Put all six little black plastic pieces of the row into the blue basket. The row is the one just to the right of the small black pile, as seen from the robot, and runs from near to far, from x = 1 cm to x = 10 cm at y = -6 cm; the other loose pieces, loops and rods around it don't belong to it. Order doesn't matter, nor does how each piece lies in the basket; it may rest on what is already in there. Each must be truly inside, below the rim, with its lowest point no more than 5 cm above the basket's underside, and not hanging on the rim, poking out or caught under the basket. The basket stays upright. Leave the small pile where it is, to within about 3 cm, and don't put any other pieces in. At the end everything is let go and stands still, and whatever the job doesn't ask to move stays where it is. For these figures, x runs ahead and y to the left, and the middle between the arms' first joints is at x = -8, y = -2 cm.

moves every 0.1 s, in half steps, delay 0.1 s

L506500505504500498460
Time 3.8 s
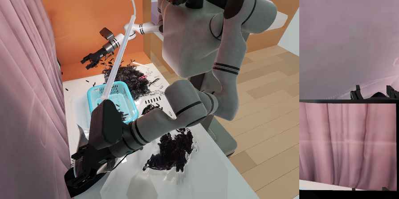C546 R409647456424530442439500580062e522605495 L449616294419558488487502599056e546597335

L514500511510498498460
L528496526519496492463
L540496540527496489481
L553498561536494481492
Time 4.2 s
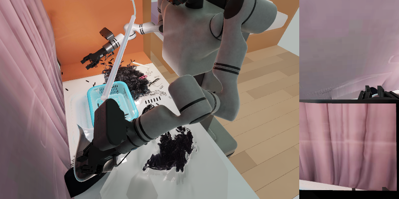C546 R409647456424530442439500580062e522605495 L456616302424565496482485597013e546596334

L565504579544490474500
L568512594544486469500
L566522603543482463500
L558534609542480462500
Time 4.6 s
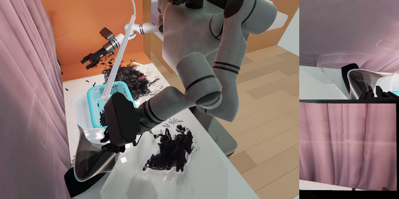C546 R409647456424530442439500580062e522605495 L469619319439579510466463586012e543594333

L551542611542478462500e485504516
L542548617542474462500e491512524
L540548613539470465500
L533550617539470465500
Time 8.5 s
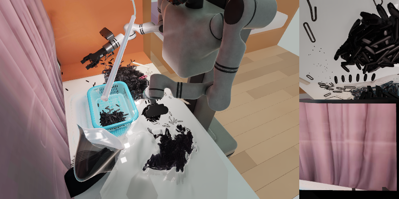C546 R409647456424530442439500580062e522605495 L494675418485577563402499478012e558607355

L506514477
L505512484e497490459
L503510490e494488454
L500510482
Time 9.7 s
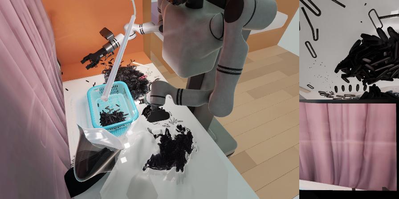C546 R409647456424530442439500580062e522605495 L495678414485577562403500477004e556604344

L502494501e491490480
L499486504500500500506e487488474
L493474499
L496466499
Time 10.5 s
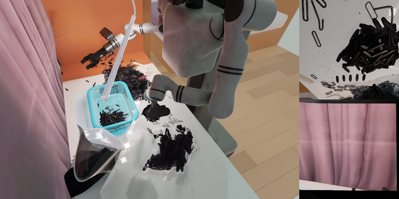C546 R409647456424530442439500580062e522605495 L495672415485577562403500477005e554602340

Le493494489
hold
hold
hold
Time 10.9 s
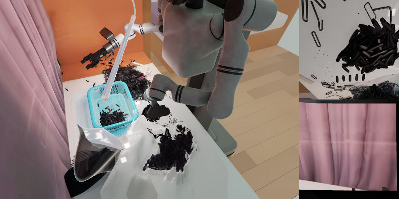C546 R409647456424530442439500580062e522605495 L495672415485577562403500477005e553601339

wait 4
L492484494
L485468490
L453444482499494504500
L429426476499488507500
L403444470499482514500
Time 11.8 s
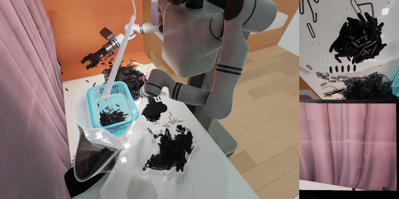C546 R409647456424530442439500580062e522605495 L485660412480576562404498471005e549599337

L390472467497478516500
L387518467499476514500
L392552474500478513500
L422570485499484507500
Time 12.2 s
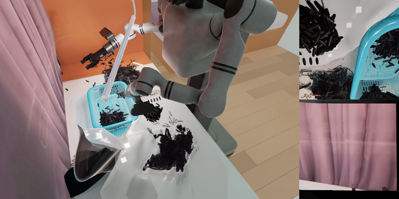C546 R409647456424530442439500580062e522605495 L460665403461574555412486455005e543599340

L442570499501490506500
L469552506
L484532510
L492514506503500500514e484492497
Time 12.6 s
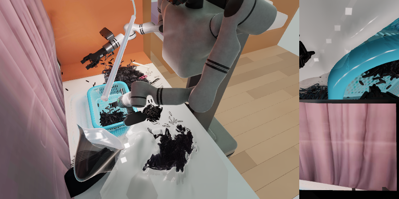C546 R409647456424530442439500580062e522605495 L454674403458573554413485452005e539600345

L497504503501500498508e490490487
L497500495
L500502497
hold
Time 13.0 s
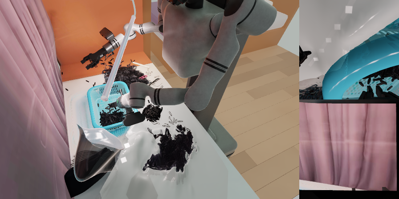C546 R409647456424530442439500580062e522605495 L453674404458573554413485452013e538599344

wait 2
L508482499
L517462501
L548432508500506497500
L577412516499512494500
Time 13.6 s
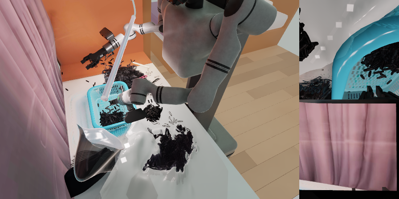C546 R409647456424530442439500580062e522605495 L458665406459573556413487453013e540598340

L608440526498520490500
L630478534497526485500
L631524539498526483500
L619556540500522487500
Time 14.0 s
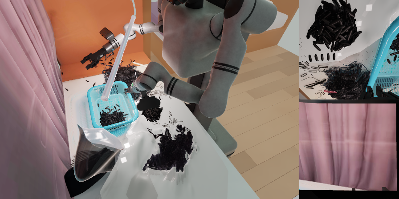C546 R409647456424530442439500580062e522605495 L483659414476576560405494470013e547597335

L592570533502514488500
L560568528502506494500
L533552519e524518525
L517534514
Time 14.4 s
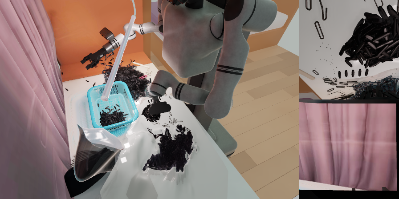C546 R409647456424530442439500580062e522605495 L498673419485577562403499477013e553600338

L504514508
L502504504
hold
hold
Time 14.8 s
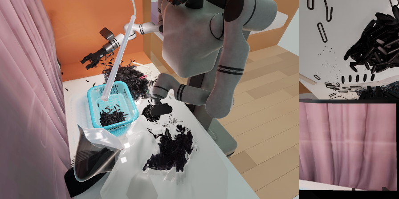C546 R409647456424530442439500580062e522605495 L498675420484577562403499477013e555601339

hold
L502506494
L504512488
L504514485
L504512485
L503510487
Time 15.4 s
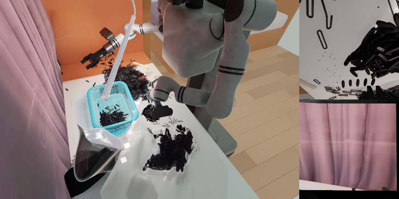C546 R409647456424530442439500580062e522605495 L499677418484577562403499477013e555601338

L502508488e493494489
L502506491e493494489
L500506490
L499504494498502499495
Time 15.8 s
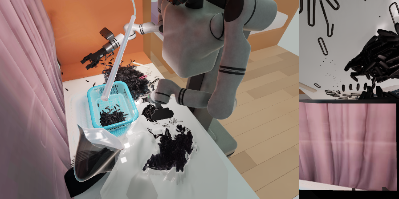C546 R409647456424530442439500580062e522605495 L499678417484576563403499476011e555600337

L501504496498502499495
L503504497498500499495
L503504497500500500495
hold
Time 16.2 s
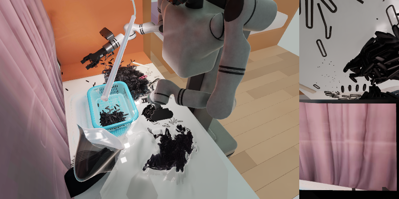C546 R409647456424530442439500580062e522605495 L499678416485576563403499477004e555600337

hold
L502494501
L500486503498500499506
L497474503
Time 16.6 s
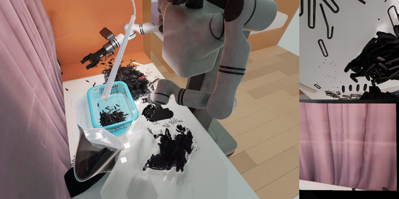C546 R409647456424530442439500580062e522605495 L499677416485577562403501476005e554600337

L493466502
L493472499
L496480499
L496488499
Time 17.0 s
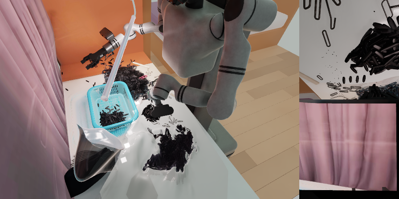C546 R409647456424530442439500580062e522605495 L499672416485577562403500477005e554599335

L494494501
L496496502
L497496503
L497496503
L497496503
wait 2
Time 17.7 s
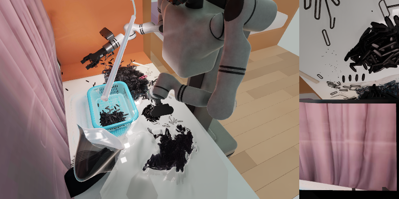C546 R409647456424530442439500580062e522605495 L499672416485577562403500477005e553598335

L491486498
L485474493
L461454484500496503500
L442440479500494503500
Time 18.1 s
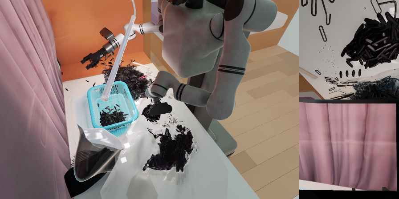C546 R409647456424530442439500580062e522605495 L494666415484577562403499475005e551597334

L418444474499490507500
L403454473500484510500
L393482470498478512500e475504518
L389504471499476514500e480514530
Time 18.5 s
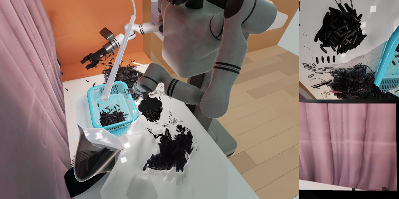C546 R409647456424530442439500580062e522605495 L474657409470575559407492464005e544595334

L405540484500480513500
L414562489500482513500
L440568498501486506500
L458560507503492503500
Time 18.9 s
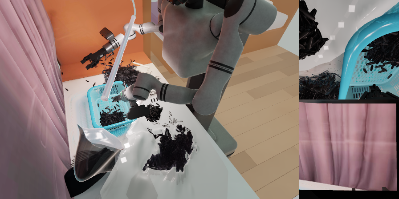C546 R409647456424530442439500580062e522605495 L455670405457573553414484452005e540598342

L476542511
L487526510
L492510506500500500514e484492497
L497504503500500500508e487488487
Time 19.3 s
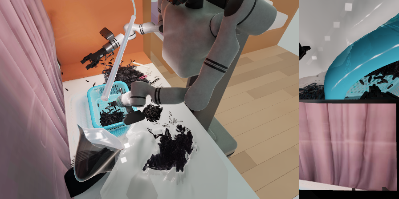C546 R409647456424530442439500580062e522605495 L452674407456572554414485451011e537599345

L497500495
L499502494
hold
hold
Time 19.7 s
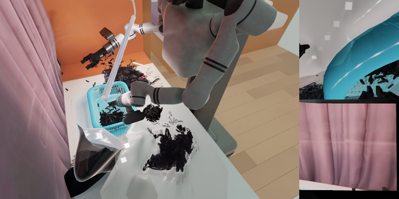C546 R409647456424530442439500580062e522605495 L452674406456572554414484451013e536598344

hold
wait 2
L506486499
L513470500
L537442502498504499500
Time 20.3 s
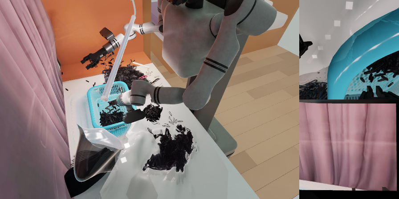C546 R409647456424530442439500580062e522605495 L453671407456571554414485450013e538597341

L559420504498508496500
L588434512496516492500
L613456520497522487500
L624496529499524486500
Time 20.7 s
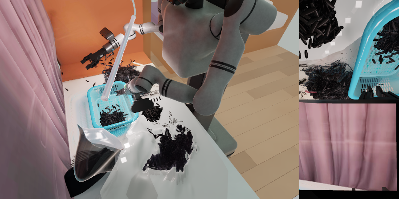C546 R409647456424530442439500580062e522605495 L474657413469574559408491462013e544595334

L624526531499522486500
L614550534500518487500
L596560532500514490500e551530526
L569560526501508493500e544530531
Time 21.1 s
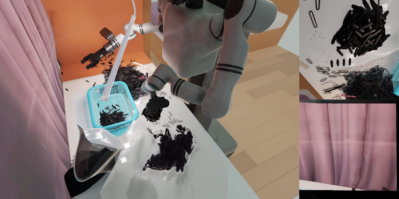C546 R409647456424530442439500580062e522605495 L497667419483577562403498475013e551597334

L549556525501504496500
L524540515
L511526512
L502512507
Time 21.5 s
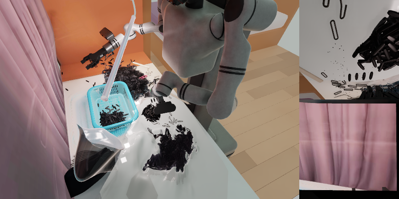C546 R409647456424530442439500580062e522605495 L502675422484577562403500476013e556601338

L502504504
hold
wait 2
L502506494
L504514485
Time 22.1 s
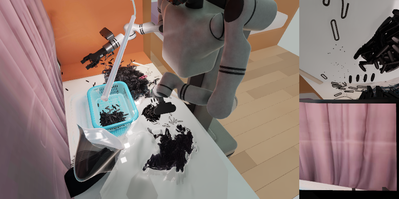C546 R409647456424530442439500580062e522605495 L502676421484577562403499476013e556601338

L505516481
L504512483
L504508488
L503508490
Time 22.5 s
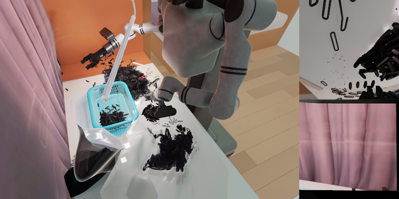C546 R409647456424530442439500580062e522605495 L503678419484577562403499476013e557600337

L502508491
L502506491
L502506494500500497495
L502506494498500499495
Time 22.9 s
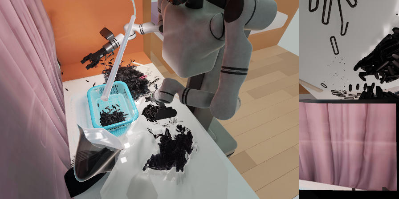C546 R409647456424530442439500580062e522605495 L503678418484576563403500476008e557600337

L502506494498502499495
L504504495498502499495
L504504495
L503504497
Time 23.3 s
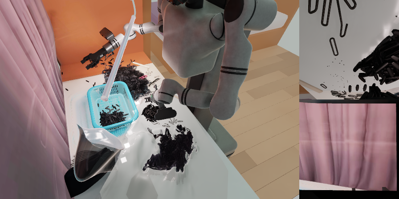C546 R409647456424530442439500580062e522605495 L503679418485576563403500476004e557600337

L503496500
L500486503500500500506
L497474503
L493464505
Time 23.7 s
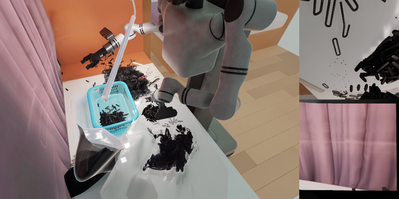C546 R409647456424530442439500580062e522605495 L503677418485577562403501476004e557600336

L493470502
L494478501
L494486501
L495492503
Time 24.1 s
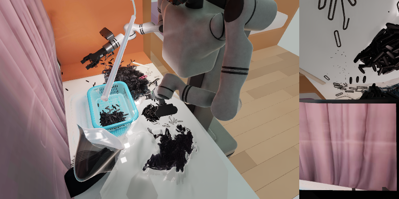C546 R409647456424530442439500580062e522605495 L503673417485577562403500476004e557599335

L496494505
L496494505
L495494506
L495494506
L496494505
L497496503
hold
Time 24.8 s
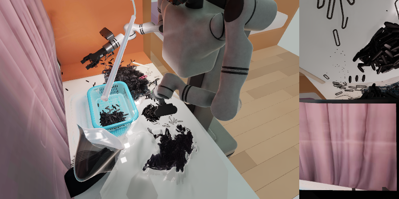C546 R409647456424530442439500580062e522605495 L503672418485577562403500476004e557599334

hold
hold
L493486496
L485474493
L459454484500492500500
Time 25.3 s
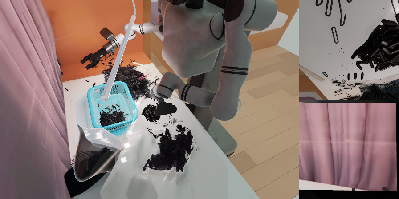C546 R409647456424530442439500580062e522605495 L501669417484576563403500476005e555598334

L438440478501486498500
L415444475503478500500
L402454472504472498500
L392478471507468498500
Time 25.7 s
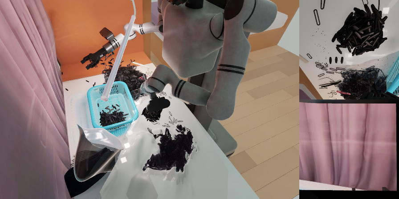C546 R409647456424530442439500580062e522605495 L483658412474575561409502459005e549596333

L387498475507466498500e469514534
L398534479505468497500e473520545
L414562489507472498500
L439568492504480498500
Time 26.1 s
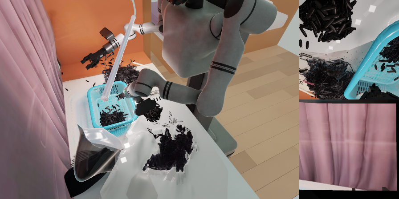C546 R409647456424530442439500580062e522605495 L460664405461573556421505439005e542598339

L459562500504490498500
L476544504
L488526506
L495512506500500500514
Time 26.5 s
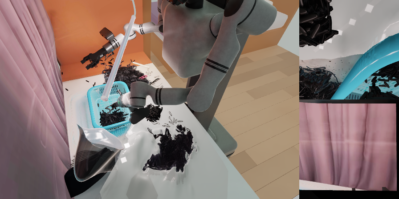C546 R409647456424530442439500580062e522605495 L454674405459572556424507436006e538599345

L499504502500498500508e491490485
Le493490484
L496498492
hold
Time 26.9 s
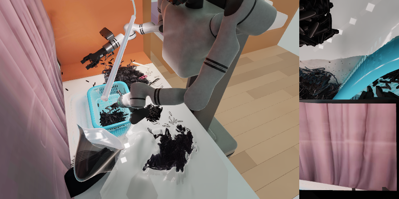C546 R409647456424530442439500580062e522605495 L454674405459572555424507435013e537598344

hold
hold
hold
hold
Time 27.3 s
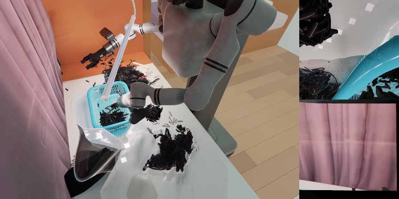C546 R409647456424530442439500580062e522605495 L454674406459572555424506435013e537598343

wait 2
L506484499
L512468502
L536442503497510500500
L559420510496516502500
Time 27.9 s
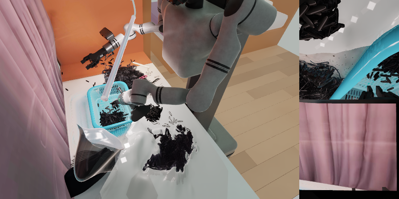C546 R409647456424530442439500580062e522605495 L458666408460572557423507437013e540597340

L590434516492526504500
L616460525490536502500
L627500531492538501500
L624528534490536502500
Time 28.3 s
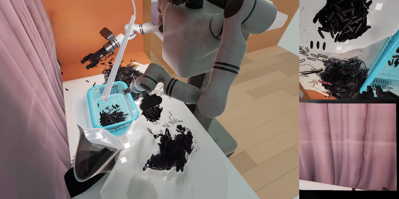C546 R409647456424530442439500580062e522605495 L484658415475574562408502460013e548596333

L614552534492530501500
L599560534496524502500e552528525
L573560528497516500500e547528531
L552556525498508499500
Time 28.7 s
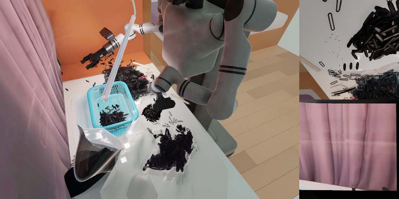C546 R409647456424530442439500580062e522605495 L503670422485577562403500476013e555599335

L525540517
L512528510
L502512504
L500504500
